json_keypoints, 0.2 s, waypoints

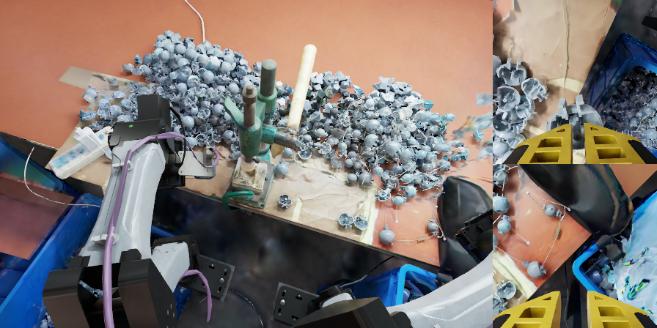R 180 -358 208, 29 -29 -91, -71 -71 0, 13. L 185 250 114, 20 11 -97, -90 -37 -23, 4. Camera -35 1 702, 44 14 -88, 31 -95 0
{"right": {"points": [145.4, -323.4, 317.3, 191.7, -346.1, 207.6, 168.2, -369.6, 207.6]}, "left": {"points": [160.2, 237.0, 230.8, 174.0, 245.6, 111.3, 195.4, 254.3, 116.8]}}

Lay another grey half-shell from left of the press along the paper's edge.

{"right": {"points": [145.5, -323.4, 317.3, 191.5, -346.2, 207.6, 168.3, -369.4, 207.6]}, "left": {"points": [130.0, 224.0, 235.4, 142.5, 230.1, 115.8, 159.4, 240.1, 119.8]}}
